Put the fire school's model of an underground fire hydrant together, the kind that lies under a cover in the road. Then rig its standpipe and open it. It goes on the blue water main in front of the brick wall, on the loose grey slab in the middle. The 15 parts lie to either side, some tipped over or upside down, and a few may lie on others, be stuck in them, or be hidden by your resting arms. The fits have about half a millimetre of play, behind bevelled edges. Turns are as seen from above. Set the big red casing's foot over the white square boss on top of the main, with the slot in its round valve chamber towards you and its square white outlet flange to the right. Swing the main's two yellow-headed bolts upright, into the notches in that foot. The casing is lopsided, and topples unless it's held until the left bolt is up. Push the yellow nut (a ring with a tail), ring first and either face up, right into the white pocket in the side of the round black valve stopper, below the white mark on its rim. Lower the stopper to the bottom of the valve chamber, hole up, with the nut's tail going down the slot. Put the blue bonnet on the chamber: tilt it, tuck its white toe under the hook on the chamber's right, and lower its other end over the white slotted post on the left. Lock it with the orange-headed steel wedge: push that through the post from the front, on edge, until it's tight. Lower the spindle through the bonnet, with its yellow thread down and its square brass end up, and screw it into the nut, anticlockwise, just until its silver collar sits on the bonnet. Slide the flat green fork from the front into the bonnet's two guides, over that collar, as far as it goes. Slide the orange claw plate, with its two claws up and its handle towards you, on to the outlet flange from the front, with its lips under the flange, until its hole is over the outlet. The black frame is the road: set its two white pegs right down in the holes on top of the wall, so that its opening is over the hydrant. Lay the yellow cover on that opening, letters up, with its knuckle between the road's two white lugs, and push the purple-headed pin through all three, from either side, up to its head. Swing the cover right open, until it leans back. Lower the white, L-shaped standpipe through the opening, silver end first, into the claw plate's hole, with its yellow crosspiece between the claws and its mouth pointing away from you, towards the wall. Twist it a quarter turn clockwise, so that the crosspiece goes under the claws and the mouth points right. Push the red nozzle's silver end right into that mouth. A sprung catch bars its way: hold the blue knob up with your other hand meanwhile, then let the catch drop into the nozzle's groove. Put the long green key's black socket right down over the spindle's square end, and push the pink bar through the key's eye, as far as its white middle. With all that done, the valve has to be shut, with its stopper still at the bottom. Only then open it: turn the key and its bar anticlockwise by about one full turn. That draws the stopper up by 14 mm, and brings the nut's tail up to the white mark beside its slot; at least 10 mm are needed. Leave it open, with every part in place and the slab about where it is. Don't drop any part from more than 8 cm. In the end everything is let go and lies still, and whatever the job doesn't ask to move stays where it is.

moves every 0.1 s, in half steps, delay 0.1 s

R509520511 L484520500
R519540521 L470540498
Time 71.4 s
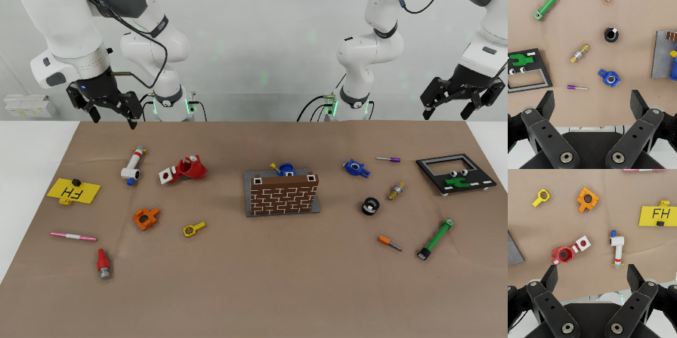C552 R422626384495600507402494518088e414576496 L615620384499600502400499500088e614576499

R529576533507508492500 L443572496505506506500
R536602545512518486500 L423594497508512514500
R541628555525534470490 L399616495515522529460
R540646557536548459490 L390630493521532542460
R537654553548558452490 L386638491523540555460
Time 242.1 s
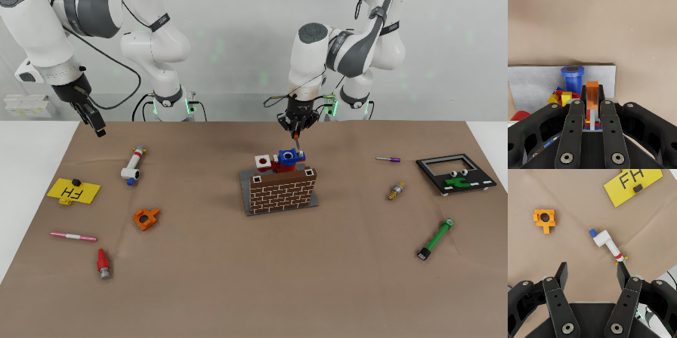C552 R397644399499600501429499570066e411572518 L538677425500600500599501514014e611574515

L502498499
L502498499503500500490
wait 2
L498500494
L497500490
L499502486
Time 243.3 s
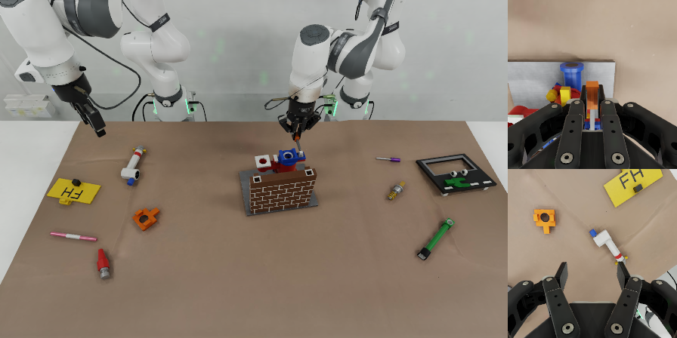C552 R397644399499600501429499570066e411572518 L538676423499600500599500516014e610574513

L500502497
hold
hold
hold
hold
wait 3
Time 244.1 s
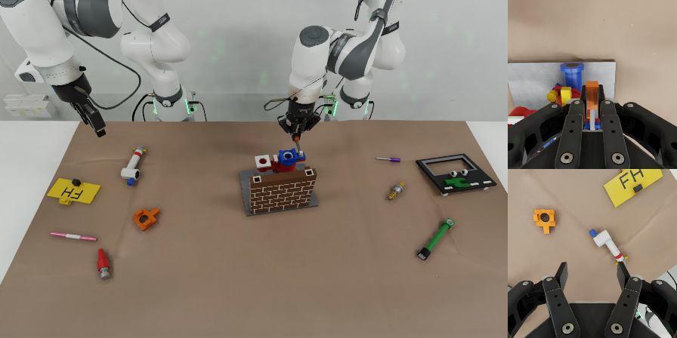C552 R397644399499600501429499570066e411572518 L538677423500600501599500514014e610574512

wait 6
L499500498
L499500496
L498500491
L498500488
L498502488
L498504488
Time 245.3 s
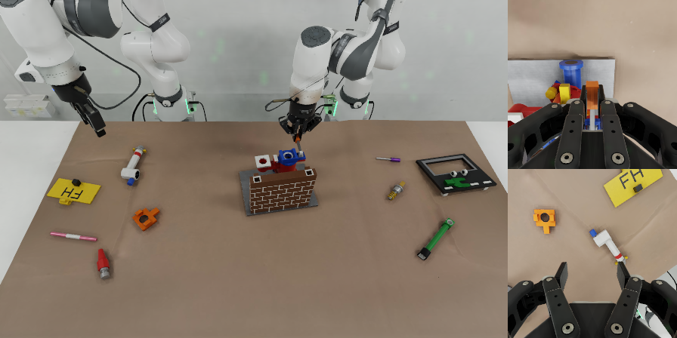C552 R397644399499600501429499570066e411572518 L539676421500600501599500514014e610574512

L498504488
L498504488
L498502488
L497500490
L497500492
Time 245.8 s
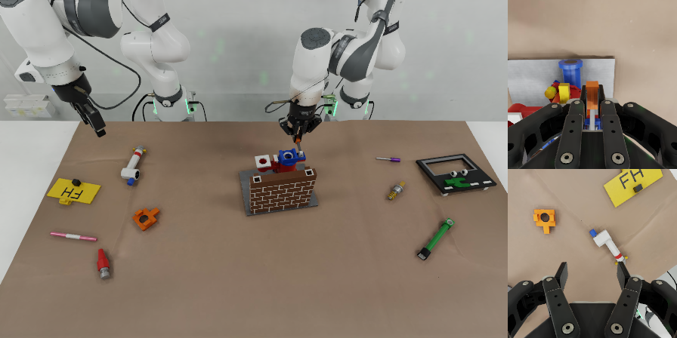C552 R397644399499600501429499570066e411572518 L539677421500600501599500514014e609574511

L498498494
hold
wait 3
L501500494
L501500489
L501500489
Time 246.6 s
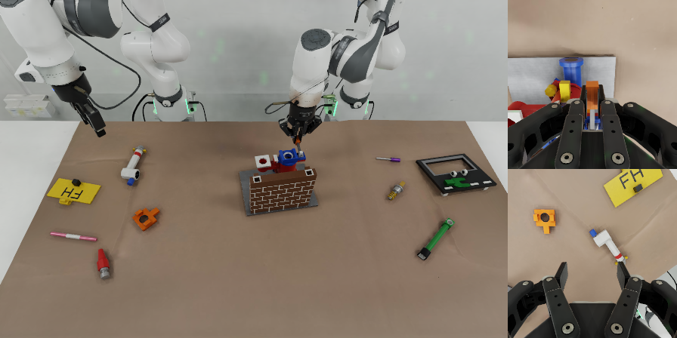C552 R397644399499600501429499570066e411572518 L539677420500600501599500514014e609574510

L500500484
L502500480
L501500482
L501500479
L501500479
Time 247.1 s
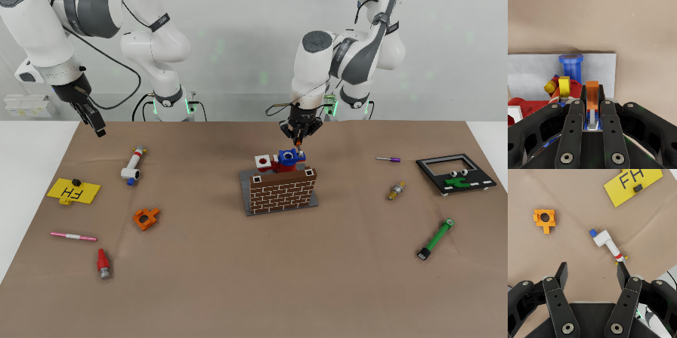C552 R397644399499600501429499570066e411572518 L539677418499600501599500514014e608574509

L501500482
L501500482
L501500479
L502500483
L500500484
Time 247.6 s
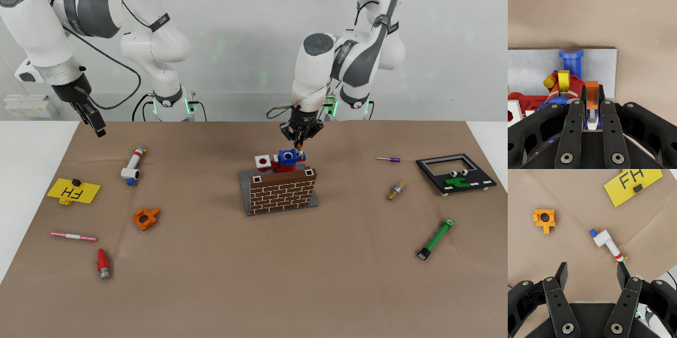C552 R397644399499600501429499570066e411572518 L539677416499600501599501514014e607574508

L500500484
L500500484
L500500484
L500500484
L502500486
L502500486
L502500486
L501498494
L500498503500500500490
L500498503500500500514
L500498503500500500514
L500498503500500500514
L501500504500500500505
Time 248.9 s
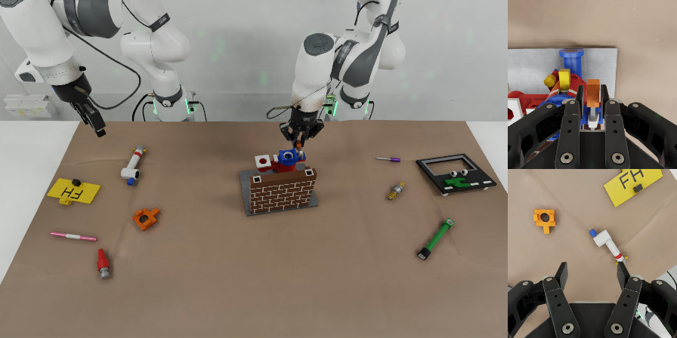C552 R397644399499600501429499570066e411572518 L539677415499600501599501514025e607574508

L503504508
L505506509
L505506509
L505506509
L505506509
L503504508
L502502506
L501474504
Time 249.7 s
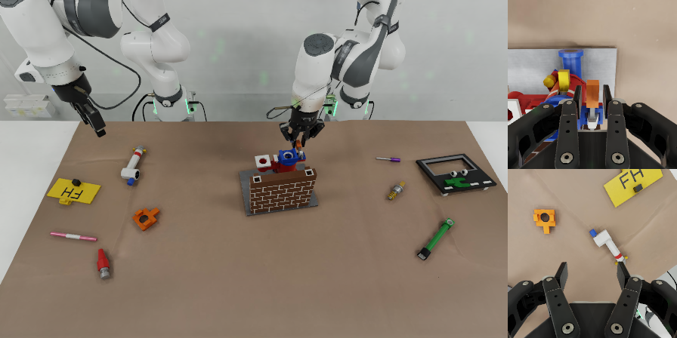C552 R397644399499600501429499570066e411572518 L540677415499600501599501514028e607574508

L500448503
L507408502
L511374501
L560378496498480501500
L607396487498462504500
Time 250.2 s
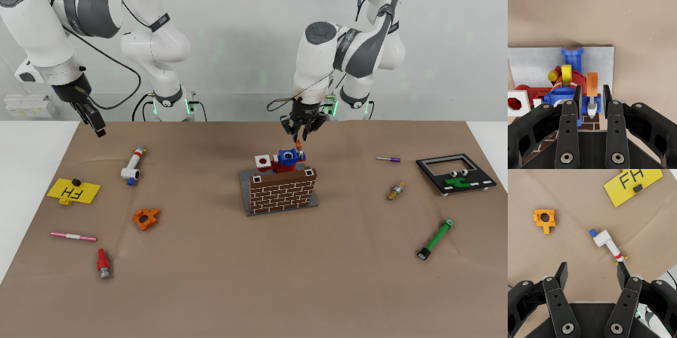C552 R397644399499600501429499570066e411572518 L540668415500600502599500515028e609574510

L647444483498436504500
L667482485498416507500
L666514494499402508505
L657528498497394510505
L642534499497392512500
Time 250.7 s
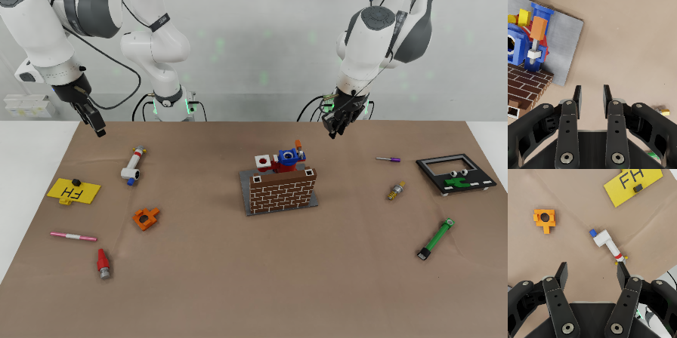C552 R397644399499600501429499570066e411572518 L568660410497600501584502554031e616573519

L631534498497390512500
L624534499498390514500
L622534496498388514500
L620536494500388516500
L621538491501388517500
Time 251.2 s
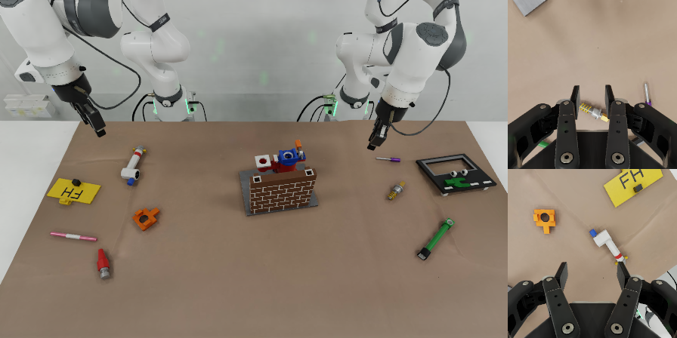C552 R397644399499600501429499570066e411572518 L596669407493600498531504595033e618574524

L627544489501390517500
L631552485502390519500
L631568478504398518500
L627584471505406516500
L596600467504428512500
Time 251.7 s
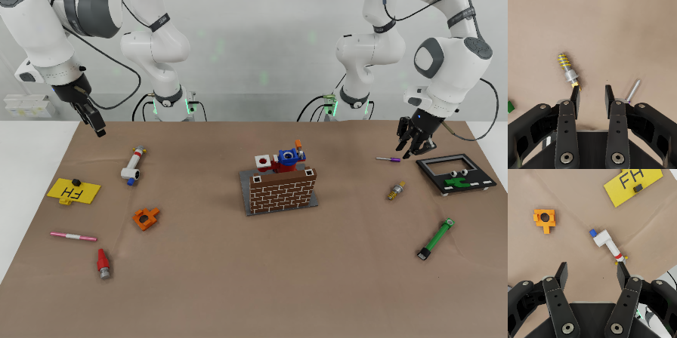C552 R397644399499600501429499570066e411572518 L623678405487599492466503594033e619574522

L567610465505448509500
L528604468504468505500
L505592471502480503500
L493574475501486502500
L487558480501490502500
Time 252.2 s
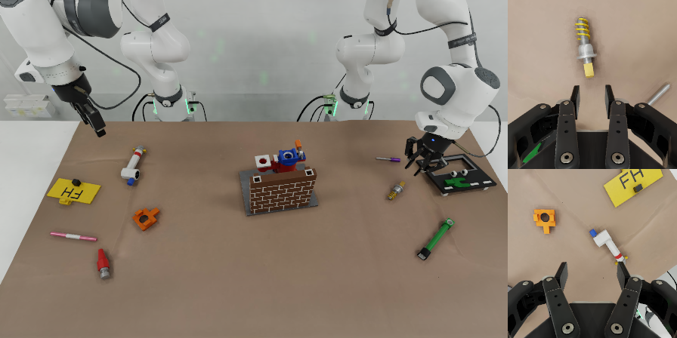C552 R397644399499600501429499570066e411572518 L635697402485598491443498582033e620574509

L484534482498494501500
L485516484
L486504486
L487500487
L487500487
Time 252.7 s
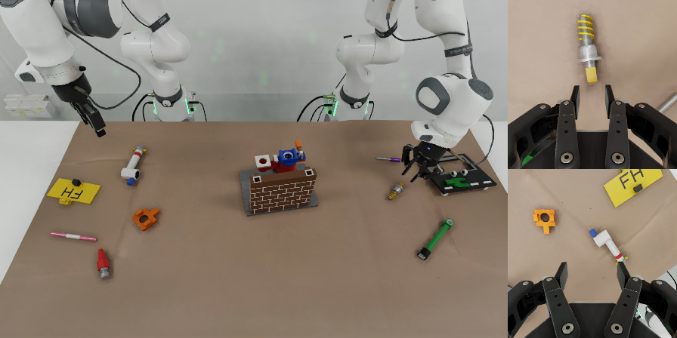C552 R397644399499600501429499570066e411572518 L635703401486599492442498581033e620575504

L486500488
L488500492
L492502493
L498502497
hold
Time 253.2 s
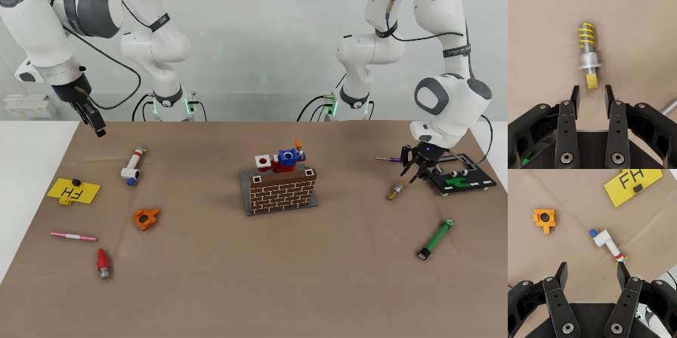C552 R397644399499600501429499570066e411572518 L633703400485598490441499581033e619575504

hold
hold
hold
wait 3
L498522497
L493544495
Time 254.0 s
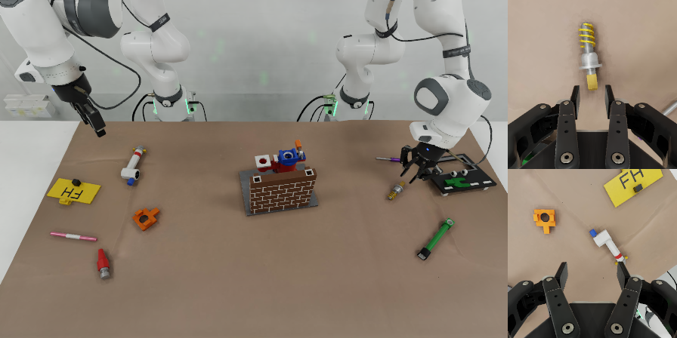C552 R397644399499600501429499570066e411572518 L633703400485598490441499580033e619575503

L492552493
L493550495
L495542497
L496534495
L496520495498506501500
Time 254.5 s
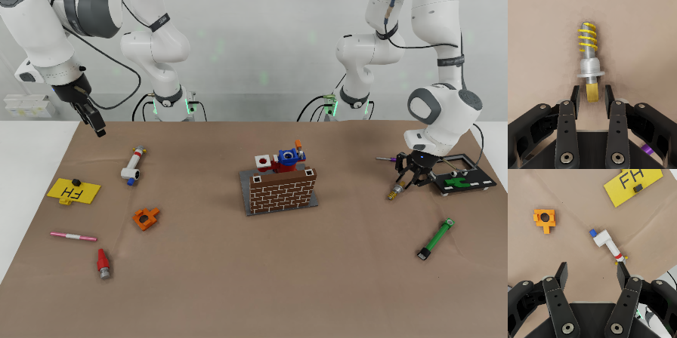C552 R397644399499600501429499570066e411572518 L632711399485598491438498579033e619576497

L498510497498506501500
L498502497498508501500
L498498497498508501500
L498498497498508501500
L498498497498508501500
